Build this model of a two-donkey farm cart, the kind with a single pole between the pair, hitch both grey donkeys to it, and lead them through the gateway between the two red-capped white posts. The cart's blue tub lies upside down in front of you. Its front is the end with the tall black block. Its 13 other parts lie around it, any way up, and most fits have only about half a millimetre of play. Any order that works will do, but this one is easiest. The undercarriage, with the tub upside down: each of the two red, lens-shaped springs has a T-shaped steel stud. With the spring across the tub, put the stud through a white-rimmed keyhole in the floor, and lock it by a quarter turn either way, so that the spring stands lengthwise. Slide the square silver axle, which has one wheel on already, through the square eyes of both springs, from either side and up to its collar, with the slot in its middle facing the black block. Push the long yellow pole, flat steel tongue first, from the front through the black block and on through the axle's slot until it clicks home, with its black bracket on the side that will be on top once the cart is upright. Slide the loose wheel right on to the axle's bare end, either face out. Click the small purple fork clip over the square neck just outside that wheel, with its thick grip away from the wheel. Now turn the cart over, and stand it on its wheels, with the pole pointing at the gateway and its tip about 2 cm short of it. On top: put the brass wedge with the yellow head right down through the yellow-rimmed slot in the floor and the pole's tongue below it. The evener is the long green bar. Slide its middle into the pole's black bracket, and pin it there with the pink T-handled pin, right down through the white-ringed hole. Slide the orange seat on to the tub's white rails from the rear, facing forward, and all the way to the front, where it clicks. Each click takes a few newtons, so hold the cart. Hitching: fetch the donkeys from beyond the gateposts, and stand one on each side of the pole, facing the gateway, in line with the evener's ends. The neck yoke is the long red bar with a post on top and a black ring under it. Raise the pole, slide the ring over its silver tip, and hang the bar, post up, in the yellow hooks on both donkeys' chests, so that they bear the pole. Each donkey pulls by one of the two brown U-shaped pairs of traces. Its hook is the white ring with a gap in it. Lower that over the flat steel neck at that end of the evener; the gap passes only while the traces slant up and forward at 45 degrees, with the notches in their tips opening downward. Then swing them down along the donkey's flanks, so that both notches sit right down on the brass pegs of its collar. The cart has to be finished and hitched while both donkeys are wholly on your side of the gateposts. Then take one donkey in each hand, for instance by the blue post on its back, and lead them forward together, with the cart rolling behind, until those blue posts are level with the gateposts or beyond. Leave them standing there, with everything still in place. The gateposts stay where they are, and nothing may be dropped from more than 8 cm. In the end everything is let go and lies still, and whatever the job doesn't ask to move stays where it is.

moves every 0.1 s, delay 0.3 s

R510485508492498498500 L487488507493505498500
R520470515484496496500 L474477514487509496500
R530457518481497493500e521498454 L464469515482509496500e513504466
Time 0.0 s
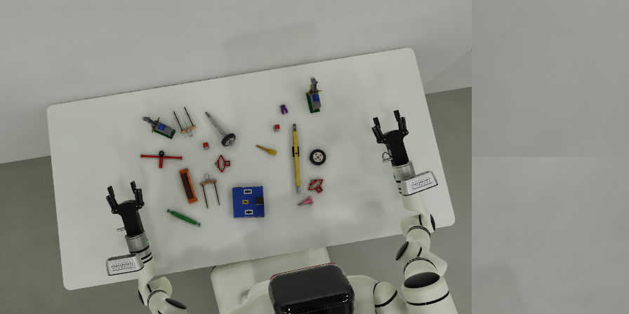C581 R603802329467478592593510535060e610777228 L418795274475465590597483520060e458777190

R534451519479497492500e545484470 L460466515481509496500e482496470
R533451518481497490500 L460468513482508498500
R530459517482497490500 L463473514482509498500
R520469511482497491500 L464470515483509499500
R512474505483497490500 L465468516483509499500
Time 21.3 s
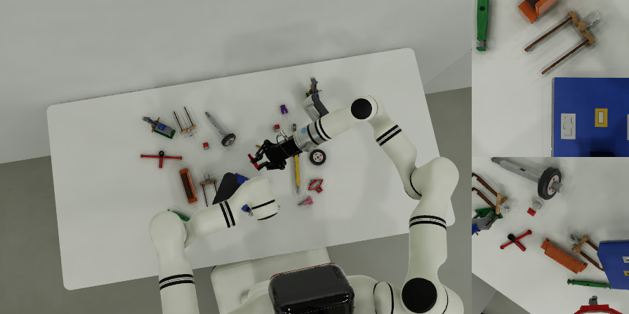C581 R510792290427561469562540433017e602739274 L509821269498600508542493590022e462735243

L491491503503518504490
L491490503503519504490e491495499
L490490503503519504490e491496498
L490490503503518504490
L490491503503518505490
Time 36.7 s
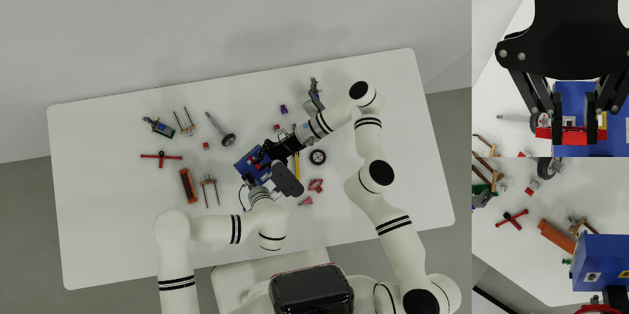C581 R511789289427554459565541436017e569729273 L507802281488590543563540433022e465716246

R502496512501504500490e503504500
R502496512501503500490e504505501
R503495512501503500490e505505501
R503494512502503500490e503505500
R502493510502503500490e502505500
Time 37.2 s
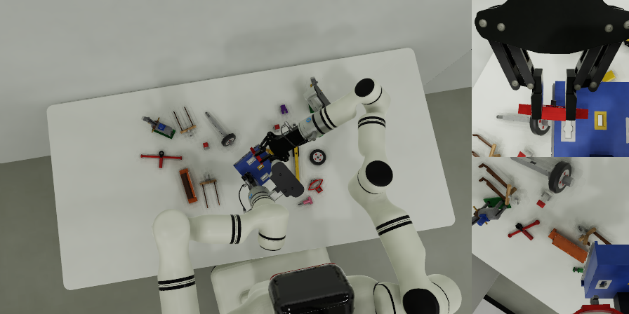C581 R512788294425555465562541433017e570730273 L507802281488590543563540433022e465716246

R500493507e503506500
R500493504e506506500
R500493502501499500490e505506500
R499493499e503506499
R498493495500498501490e502507499
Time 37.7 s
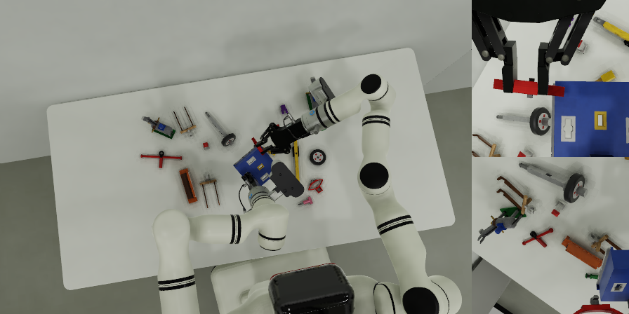C581 R512784300423556469559543432017e572732273 L507802281488590543563540433022e465716246

R497495491499497501490e505506500
R498496490498497500490e505505500
R498497488498496500490e505504500
R498498487497496500490e504504500
R499498488497497500490e504503500
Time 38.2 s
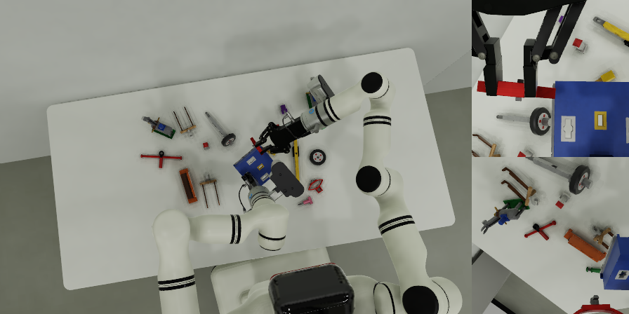C581 R511780298424556467561544434017e574735273 L507802281488590543563540433022e465716246

R499499489497497500490e503504499
R499500490498497500490e502503500
R500500493e501503499
R500500495499499499490e501503499
R500501496e501500500
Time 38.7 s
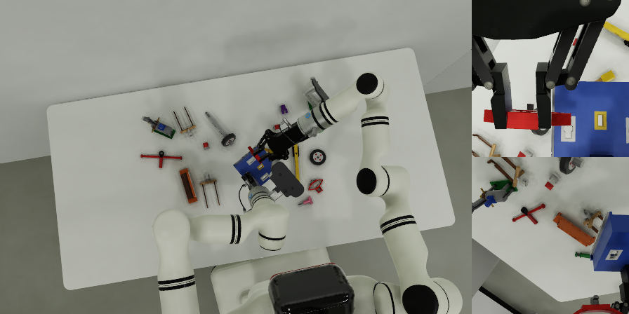C581 R510778293426555461565542436017e575736273 L507802281488590543563540433022e465716246

hold
hold
hold
hold
R500501500e501500500
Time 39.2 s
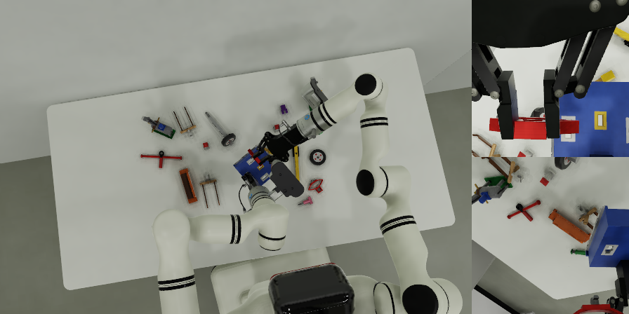C581 R511778291427555459566541437017e576737273 L507802281488590543563540433022e465716246

R500500502e502500500
R499499505502501501490e503500501
R499498507504501501490e503503500
R499499506504500501490e505501501
R499499508504500501490e507499502
R499498509505500501490e508498502
